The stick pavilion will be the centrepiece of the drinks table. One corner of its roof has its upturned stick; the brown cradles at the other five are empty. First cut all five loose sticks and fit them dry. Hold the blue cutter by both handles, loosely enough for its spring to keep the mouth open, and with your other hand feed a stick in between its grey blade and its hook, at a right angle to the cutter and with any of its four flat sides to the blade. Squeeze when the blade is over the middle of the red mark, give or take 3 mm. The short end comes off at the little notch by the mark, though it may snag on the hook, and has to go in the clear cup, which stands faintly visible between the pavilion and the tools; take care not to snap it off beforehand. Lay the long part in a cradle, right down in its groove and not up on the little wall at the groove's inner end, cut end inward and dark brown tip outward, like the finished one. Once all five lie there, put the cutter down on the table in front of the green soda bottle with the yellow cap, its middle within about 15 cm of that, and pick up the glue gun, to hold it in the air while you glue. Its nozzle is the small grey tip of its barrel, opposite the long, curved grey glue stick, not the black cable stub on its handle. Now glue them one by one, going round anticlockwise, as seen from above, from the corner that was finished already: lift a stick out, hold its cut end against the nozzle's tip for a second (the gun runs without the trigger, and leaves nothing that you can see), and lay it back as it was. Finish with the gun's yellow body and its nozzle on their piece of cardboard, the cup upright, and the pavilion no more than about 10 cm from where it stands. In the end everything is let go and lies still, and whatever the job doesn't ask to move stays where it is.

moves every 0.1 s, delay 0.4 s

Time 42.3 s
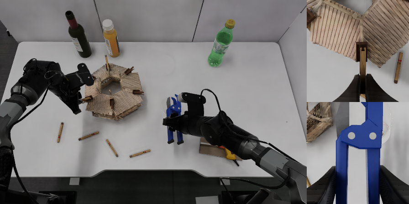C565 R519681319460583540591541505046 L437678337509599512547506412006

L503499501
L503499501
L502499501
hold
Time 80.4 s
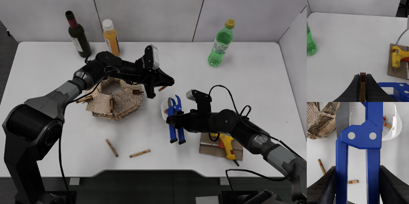C565 R519679318444576531581558504046 L516662347588548505507497400006

hold
L505506500499500500495
L510511499499499499495
L513514499498499499495
L514519501498498499495
L512521502498498500495
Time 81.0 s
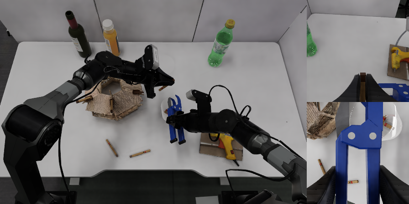C565 R519679318444576531581558504046 L516662347588547505507497400006

L512520502
L508516500
L506513499
L503510497
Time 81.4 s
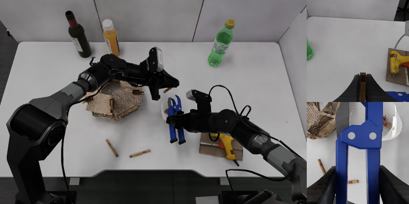C565 R519679318444576531581558504046 L521663346589545504506497400006

L501510494
L500509490
L500506488
L500503491
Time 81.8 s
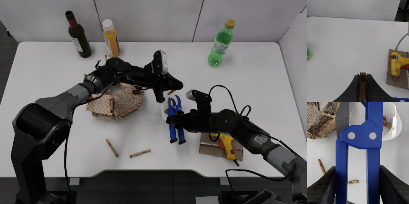C565 R519679318444576531581558504046 L524666345590544504506497400006

L500502493
L500503494
L500504493
L500504494
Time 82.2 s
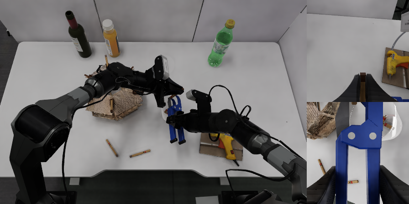C565 R519679318444576531581558504046 L524667342589545504507495400006

L500504495
L501504495
L500504497
L500504499
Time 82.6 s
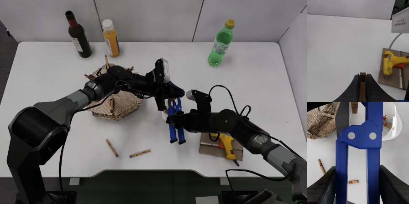C565 R519679318444576531581558504046 L525667339589545504507496400006

L499504501
L498504502
L498504501
L498504501
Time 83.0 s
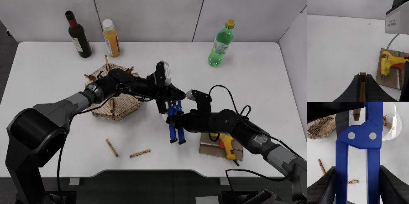C565 R519679318444576531581558504046 L526667337589545504507496400006

L499503501
L499502501
hold
hold
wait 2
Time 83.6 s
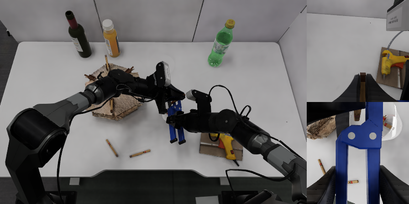C565 R519679318444576531581558504046 L525668337589546505507496400006

R500500500500500500480
R500500500500500500480
R500500500500500500489
hold
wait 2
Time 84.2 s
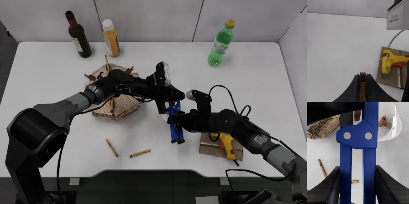C565 R519679318444577531581558504034 L525668337589546505508496400006

R499500500500500500517
R499499500500500500517
R499499500500500500508
R500500501
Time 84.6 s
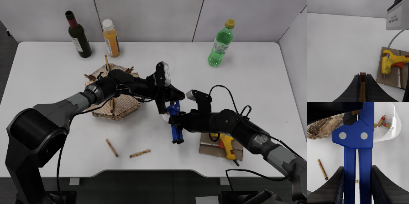C565 R519680318444577531581558504029 L525668337589546505508496400006

hold
hold
hold
hold
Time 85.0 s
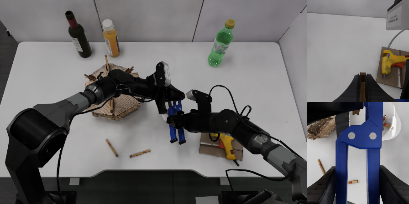C565 R519680318444577531581558504047 L525668337589546505508496400006

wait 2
L503495504
L506490508
L502485522501496504495
L497486532502494508495
L495492526501494508495
L486494525502495513495
L477495526504495519495
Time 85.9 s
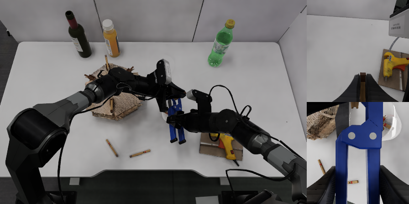C565 R519679319444576532581558504047 L526665339589545506508497400006

L467498526503493523495
L461502524501491525495
L458508522498489523495
L457509523497486521495
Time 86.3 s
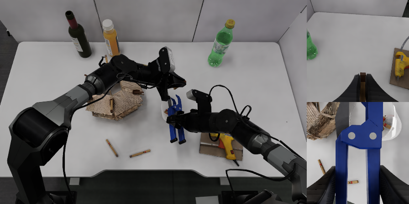C565 R519679319444576532581558504047 L524661347584554512513501401006

L469508518497489515495
L470510520496487512495
L468513522495485512495
L474512519495487509495
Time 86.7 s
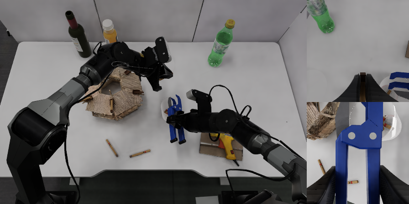C565 R519679319444576532581558504047 L513661354566573518520507402006

L471513522495484509495
L469513524494481509495
L476510519496485507495
L474509519496484507495
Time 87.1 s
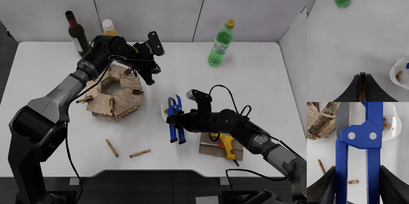C565 R519679319444576532581558504047 L503663360552582523532506406006

L474508519496484507495
L477507517497485506495
L477505515498486506495
L479504513498487505495
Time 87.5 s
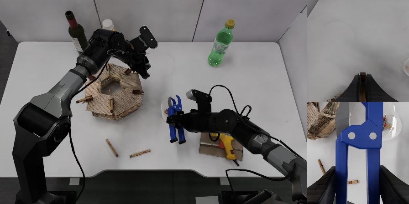C565 R519679319444576532581558504047 L495667366541588526547504412006

L481503512499489505495
L486502509500492504495
L490505507500495503495
L494507506500496502495
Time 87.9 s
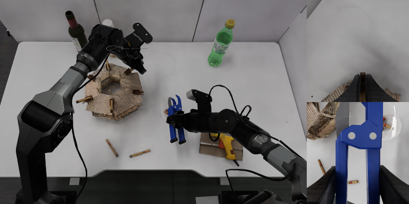C565 R519679319444577532581558504047 L488668370531591528560504420006

L495509506500497502495
L496510506501497502495
L497511506
L497511507
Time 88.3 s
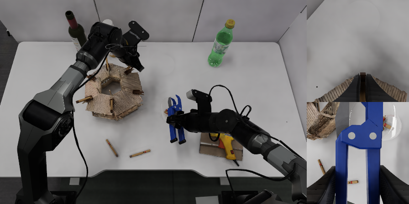C565 R519679319444577532581558504047 L485669371526592529565505424006

L498509507
L498506506
L498504505
L498504505
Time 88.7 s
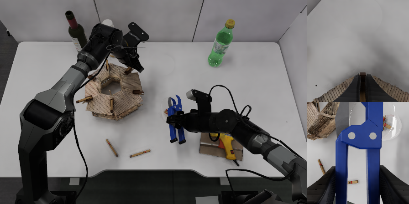C565 R519679319444577532581558504047 L484671372525593529566505425006

L498503505
L498503505
L498503503
L499502502
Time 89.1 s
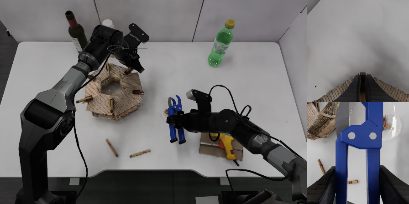C565 R519679319444577532581558504047 L484673372525592529567505426006

hold
hold
hold
hold
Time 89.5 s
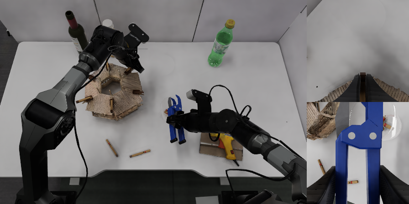C565 R519679319444577532581558504047 L484673373524592530567507426006

L500501501
L500502501499499499495
L500503502
L500504502
L502504502
L503504502
L503504501
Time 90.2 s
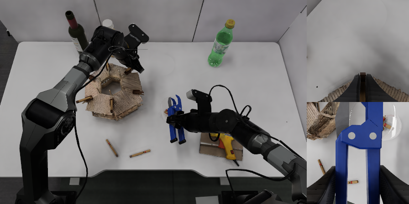C565 R519679319444577532581558504047 L484674373523593530567507426006

L502504500
L501502499
L501501498
L501500498
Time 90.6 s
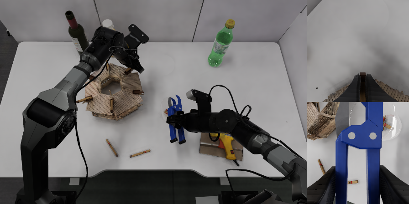C565 R519679319444577532581558504047 L484676374523592530568507427006

L500500498
L500499498
L501498498
L501498498
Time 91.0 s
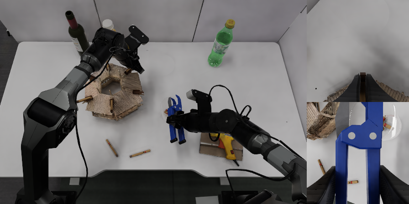C565 R519679319444577532581558504047 L484677374523593530568507427006

L500498498
L500498498
L500499499
L501498499
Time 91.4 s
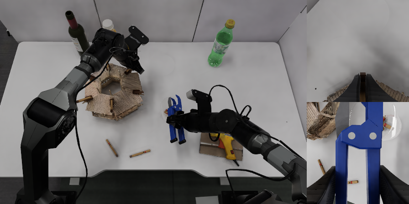C565 R519679319444577532581558504047 L484677374523592530568507427006

L501498499
hold
hold
R500500500501500497500 L501499499500500500516
R500501500502499495500 L501498499500500500516
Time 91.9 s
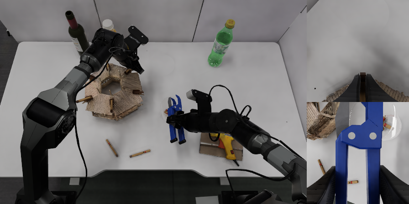C565 R519679319444577532581558504047 L484677374524592530568506427006

R500501500503499493500 L501499499500500500511
R501502501504499492500 L500498499
R501501502503500494500 L499491496
R502500503502500497500 L499483494501502501500
R501499503 L503485482501508503505
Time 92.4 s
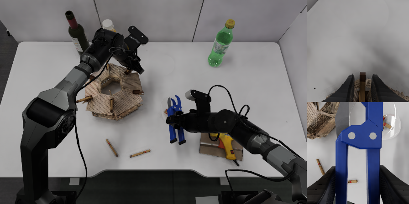C565 R519680318446578531583556505047 L484677374524592530568506427021

R500499502 L508490472502514506505
L513496463503519507505
L516500459503521507500
L513501469503517505500
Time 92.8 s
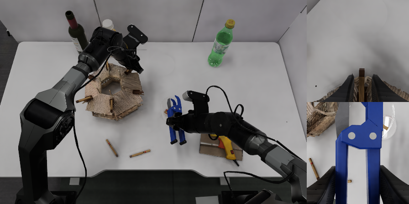C565 R520680318450581532586550507047 L483674372524592530568506427022

L511501470502517504500
L510502467502518504500
L508502471502516503500
L509503467501517502505
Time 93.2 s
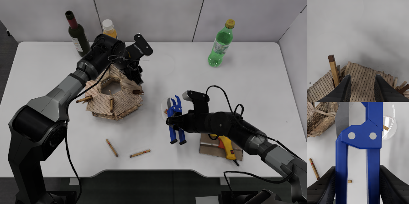C565 R520680318450580532586550507047 L486672360524594526552510415028

L509504464500518502505
L508504469500516502500
L506507467500517502500
L504509464499519501500
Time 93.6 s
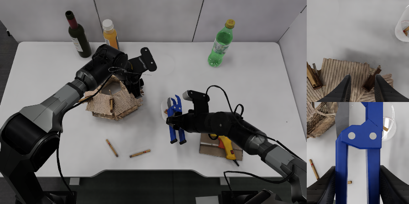C565 R520680318450580533586550507047 L488672349524595522536512407029

L504509470499516501500
L502511469499517502500
L499514467499519502500
L499512473499516502500
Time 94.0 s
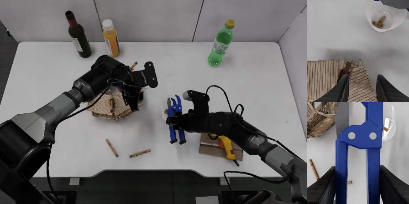C565 R520680318450580533586550507047 L489673338525595516518512402032

L496515473499517503506
L493519471500519503506
L495515478500515503500
L493517478500517504500
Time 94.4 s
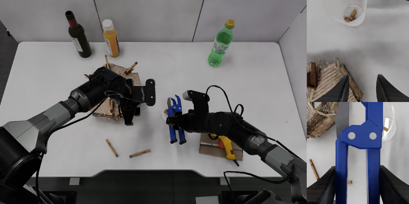C565 R520680318450580533586550507047 L488677327525596508498509400032

L490520477500519504500
L485524474501523506500
L482526473502524507500
L481525476503525507500
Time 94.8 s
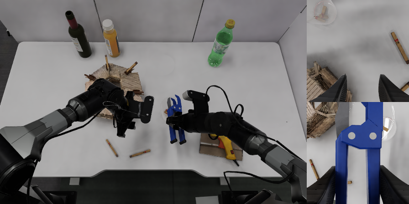C565 R520680318450580533586550507047 L485682319522597502480507402038

L480524479503525508500
L480522481503525508500
L482520483503523507500
L486515488503518505500
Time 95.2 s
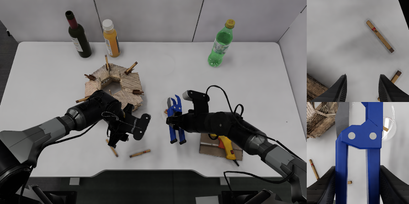C565 R520680318450580533586550507047 L480689310516599498458505409038

L489512491503515504500
L490511493503514504500
L491510493502513504500
L492509494502512504500
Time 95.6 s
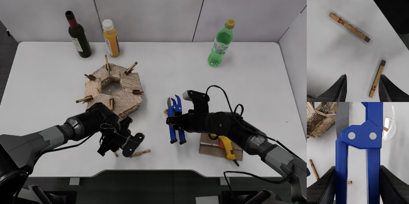C565 R520680318450580533586550507047 L474695303508600496437502423038

L494507496501509503500
L495507496501508502500
L495508496501507502500
L495509496502508502500
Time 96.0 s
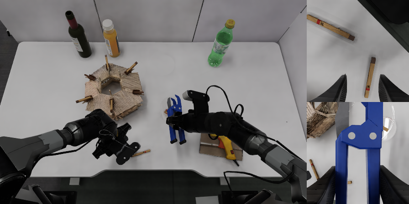C565 R520680318450580533586550507047 L471698301504600497427501432038

L495509496502508502500
L497507497501506502500
L498504498501504502500
L499503499500503501500
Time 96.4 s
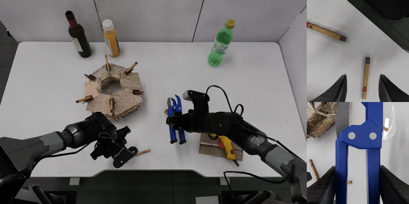C565 R520680318450580533586550507047 L469700299502600498423500437038

L499503499500503501500
L499503499
L499503499
L499503499
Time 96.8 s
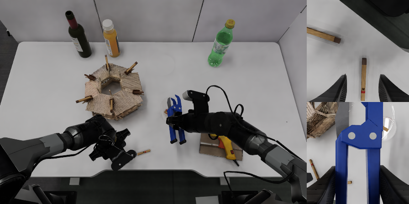C565 R520680318450580533586550507047 L468701299501600499420500440038

L499502499
L499502500
hold
hold
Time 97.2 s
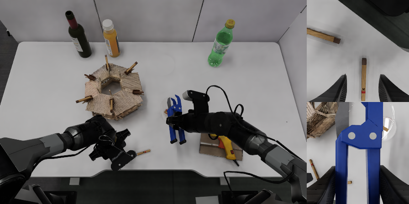C565 R520680318450580533586550507047 L468701299501600499419500441038

hold
hold
hold
hold
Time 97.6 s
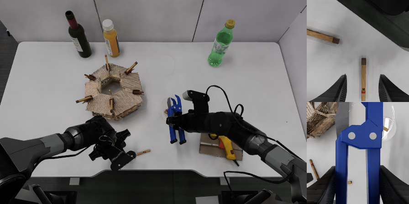C565 R520680318450580533586550507047 L468701299501600499419500442038

L499508499500499500492
L499515499500499500492
L499517499
L500515501501498500494
L500512501501498500494
L500510501
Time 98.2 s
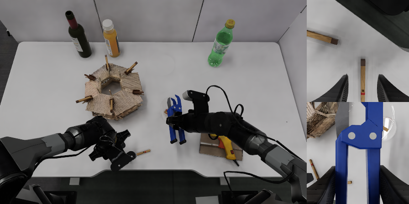C565 R520680318450580533586550507047 L468703298501600499418500442032

L500509500
L500508500
L500508500
L501507500
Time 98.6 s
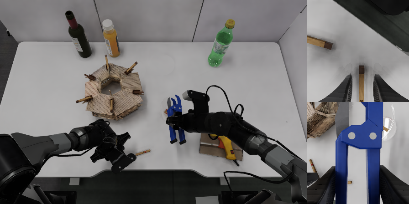C565 R520680318450580533586550507047 L468708298500600499419500442025

L501505501
L500502501
hold
hold
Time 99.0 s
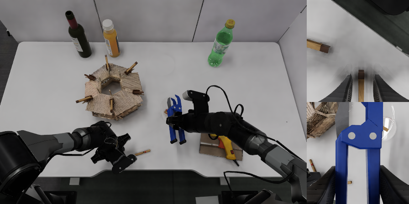C565 R520680318450580533586550507047 L468711298500600499419500442025

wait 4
L500502500500498500475
L500502501500498500475
L502500502501498499490
L503500503501498498495
L503500503501498498495
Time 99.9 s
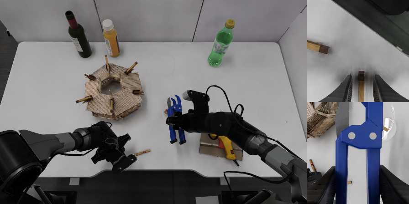C565 R520680318450580533586550507047 L467711298500600499419499442018

L503500503501498498495
L504492503
L504483503501498498495
L511475507500494494495
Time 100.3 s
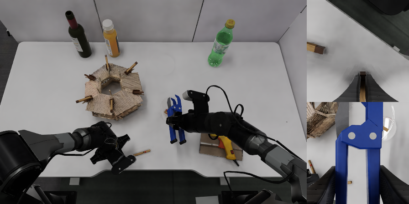C565 R520680318450580533586550507047 L467711297499600498419498442006

L518470511499490491495
L525468513497486487495
L528466515496483484495
L530466515494483483495
L531466516493483482495
L532465517492484481495
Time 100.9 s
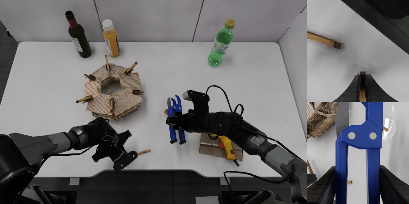C565 R520680318450580533586550507047 L470705299505600498422503437006

L533464518492484481495
L534462520491485481495
L535462522491485481495
L535461525491485481495
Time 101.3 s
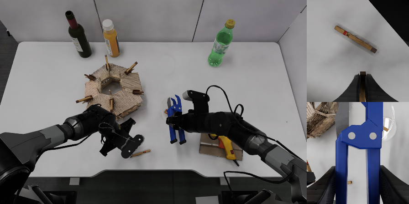C565 R520680318450580533586550507047 L480696304523597494436510424006

L534459527491485481495
L533457529491484481495
L531455531491483481495
L528455533491483481495
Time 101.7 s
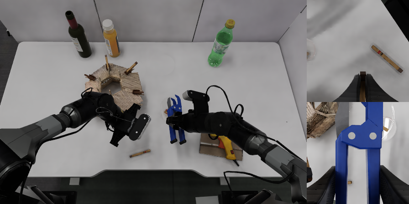C565 R520680318450580533586550507047 L490685311542590492452515413006

L525456534491483481495
L520460535491484481495
L517463536491484480495
L512469537490485480495
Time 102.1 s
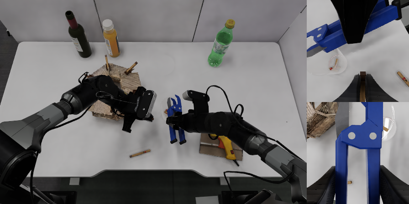C565 R520680318450580533586550507047 L501673321560580494470515406006

L508475536491486482495
L505481528493490486495
L505487523495492488495
L505491521496493489495
